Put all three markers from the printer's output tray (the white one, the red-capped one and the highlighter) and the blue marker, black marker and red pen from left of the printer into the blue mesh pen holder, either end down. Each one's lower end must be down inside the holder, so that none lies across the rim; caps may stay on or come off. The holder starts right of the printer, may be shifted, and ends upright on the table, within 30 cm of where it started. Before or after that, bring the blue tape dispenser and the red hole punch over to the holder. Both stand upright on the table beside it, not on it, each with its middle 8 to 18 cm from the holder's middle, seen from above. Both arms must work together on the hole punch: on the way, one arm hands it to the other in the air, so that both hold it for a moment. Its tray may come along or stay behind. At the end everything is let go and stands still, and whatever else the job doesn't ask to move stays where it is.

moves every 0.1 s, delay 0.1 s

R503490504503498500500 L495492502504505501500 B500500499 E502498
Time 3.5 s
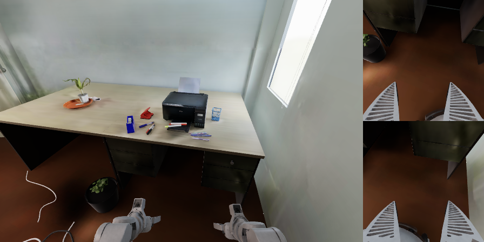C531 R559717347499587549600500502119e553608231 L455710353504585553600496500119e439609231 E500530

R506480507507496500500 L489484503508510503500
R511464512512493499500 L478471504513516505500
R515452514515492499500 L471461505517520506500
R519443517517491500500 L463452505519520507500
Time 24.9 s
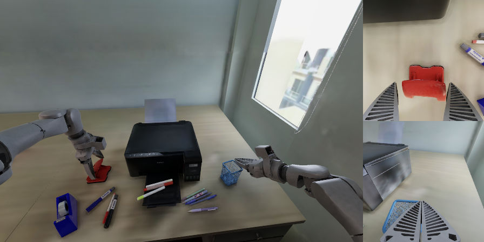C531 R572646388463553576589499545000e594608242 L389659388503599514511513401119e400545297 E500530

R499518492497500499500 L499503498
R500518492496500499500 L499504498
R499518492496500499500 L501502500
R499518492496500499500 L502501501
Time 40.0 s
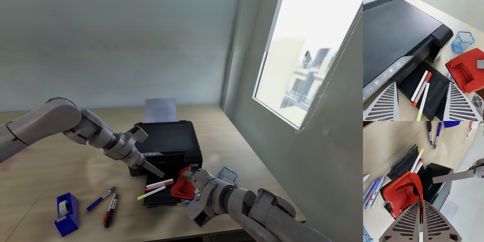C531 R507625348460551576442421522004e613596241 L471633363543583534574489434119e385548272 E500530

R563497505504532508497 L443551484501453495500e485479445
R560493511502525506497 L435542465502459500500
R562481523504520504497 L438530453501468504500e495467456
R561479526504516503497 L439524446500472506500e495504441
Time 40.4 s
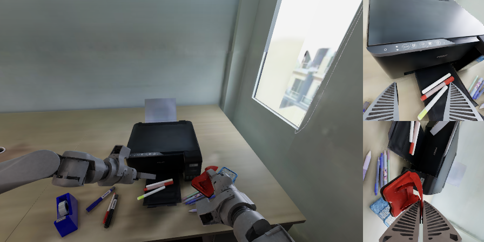C531 R533622351491543590462415536004e604601224 L454644363526577558596484479119e381546254 E500530

R561478528504513502497e505498502 L432520435499471507500e496530420
R560479528503511502497e508495504 L420517426498468508500e499538405
R558488526502509502497 L408511423497468508500e503529398
R560493527502507502497 L410507424496472506500e509515405
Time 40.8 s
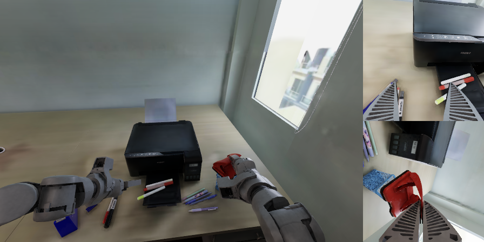C531 R557615363506539592472412539004e607599225 L434643351502575566599491507119e381550235 E500530

R562507525502504501497 L429507435495480502500
R561520521502502500497 L440499452497485499500
R554540512500500500497 L442495462499488498500
R546552507499499500497 L444496465500490496500
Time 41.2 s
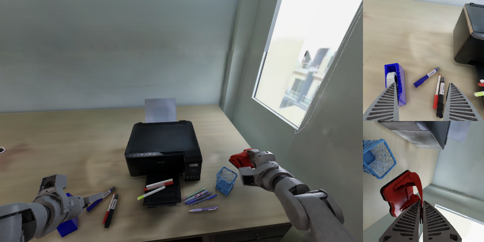C531 R580619373508537593478410538004e619589226 L404640330482576562594495534119e385552205 E500530

R530561502498497500497 L454503474500492495500
R522559501 L462510481500494496500
R513547501 L478512491500497497500
R505538501500499501497 L488513495
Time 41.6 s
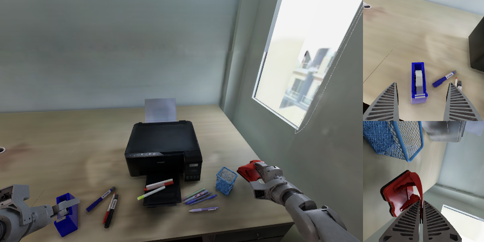C531 R593644374506539592477411539004e619587220 L387641322480576562589488543119e391549191 E500530

R502522503 L496509498
R501517502 L499503500
R499511502
R498508502
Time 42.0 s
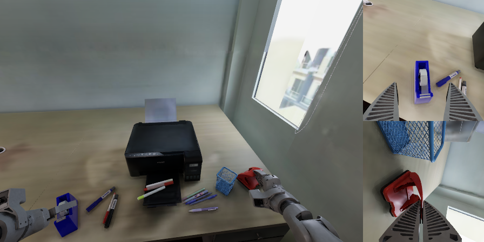C531 R594652374505538592478410538004e616590220 L386643322480576561589488544119e392549191 E500530

R498504503
R498502503
R498500502
R498501501
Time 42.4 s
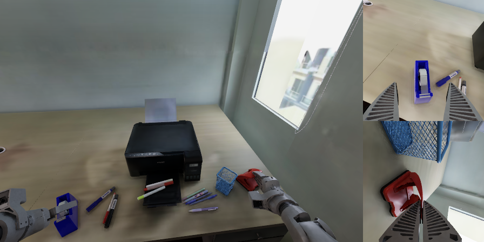C531 R594654375505538592478410538004e614592220 L386643322480577561589488544119e392549191 E500530

R498500501
R498500501
R498500501
R498500501
hold
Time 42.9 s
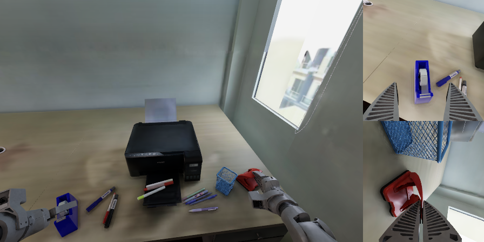C531 R594654375505538593478410538004e614592220 L386643322480577561589488544119e392549191 E500530

hold
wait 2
R499500500500500500521 L500500500500500500471
R500500500500500500521 L500500500500500500471
R500500500500500500516 L500500500500500500487
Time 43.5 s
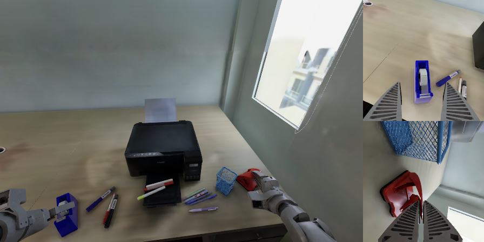C531 R593654375505538593478410538015e614592220 L386643322480577561589488544095e391549191 E500530

hold
hold
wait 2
R500496492 L498508506
R500493483 L496516512
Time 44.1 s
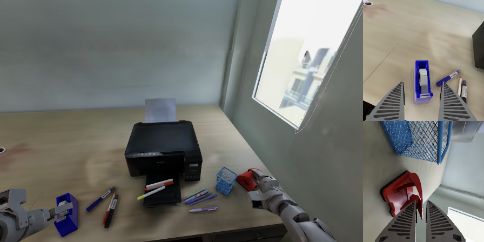C531 R593654375505538592478410538023e615591219 L386644322480577561589488544089e391549192 E500530

R504483472 L493523520
R506476463 L491527525
R512471463 L491524525
R517467467 L492520524
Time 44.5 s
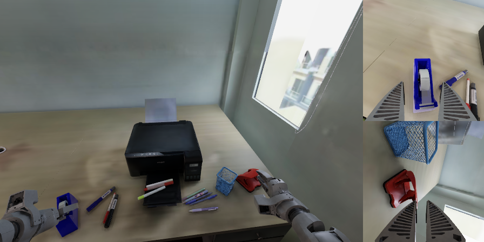C531 R595644366505536593478409536023e619583212 L384655328481577561589488544089e388554200 E500530

R513476473 L494512518
R507488476497500500500 L495506513e500510508
R503494484 L498503506e502507502
R503496488
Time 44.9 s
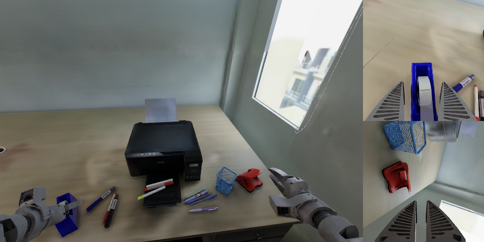C531 R600633358506536593477410537023e623571204 L382660335480576561589488544089e386558206 E500530

R502498494
R500501496 L501501498
L501501498
hold
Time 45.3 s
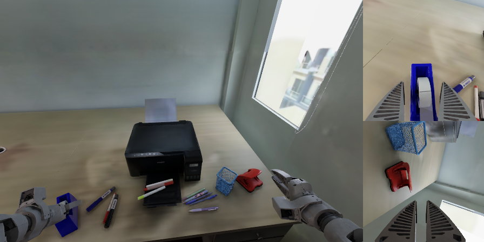C531 R601632355505537593477410538023e623569202 L382660335480576561589488544089e387559206 E500530

hold
hold
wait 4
L500500500500500500460
L499500500500500500460
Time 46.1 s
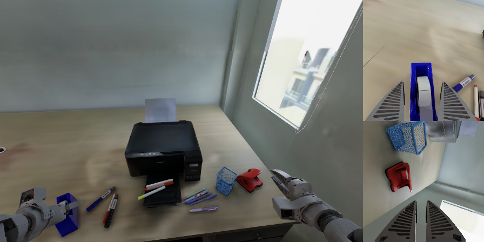C531 R601632355505538593478410538023e623569202 L382660335480576561589488543079e387559206 E500530

L499500500500500500460
L500500500500500500460
L500500500500500500460
L500500500500500500460
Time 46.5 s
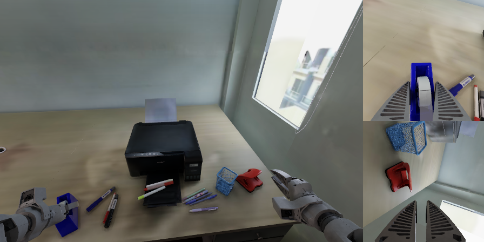C531 R601632355505538593478410538023e623569202 L382660335480577561589488543059e387559206 E500530

L500489500
L500479500
L511465494501506500490
L522457487500512500490
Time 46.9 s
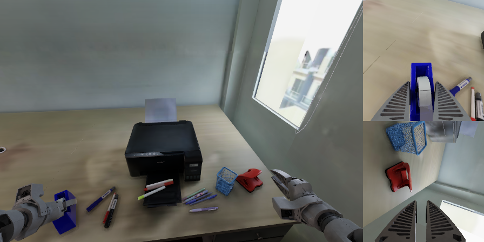C531 R601632355505538593478410538023e623569202 L382653335481576562590488542059e387556204 E500530

L543472473499522499490
L558488464499531499490
L562500458499532499490e513479469
L562503460499530498490e510482478
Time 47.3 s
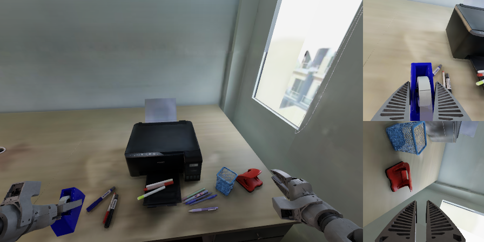C531 R601632355505538593478410538024e623569202 L399642326504575566599488509059e389546194 E500530

L563503466500528498490
L564503470501526498490
L568504475501523497490
L569503479502520496490
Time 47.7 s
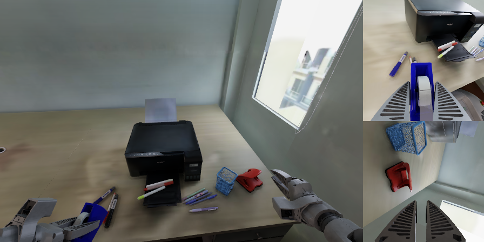C531 R601632355505538593478410538024e623569202 L425644313530575559594486470059e391540189 E500530

L571502485502516495490e496509508
L572503489502513495490e495517511
L572501498502510496490
L571500502502508496490
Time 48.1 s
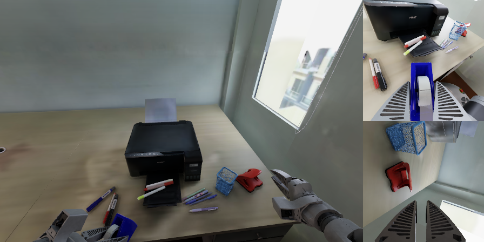C531 R601632355505538593478410538024e623569202 L453647306546572552585480451059e389543194 E500530

L572499506502508496490
L571498509502507496490
L569496514503507497490e494542548
L567495518503507498490e499546555
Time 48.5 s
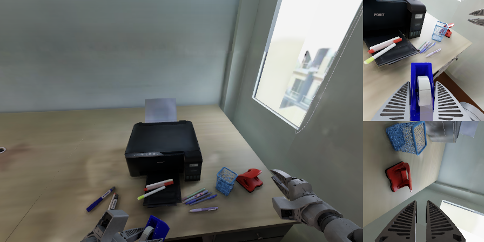C531 R601632355505538593478410538024e623569202 L482650306555569547579475444059e385555208 E500530

L559491524503508499490
L551488528504508501490
L552488532505510502490
L557487535505511501490
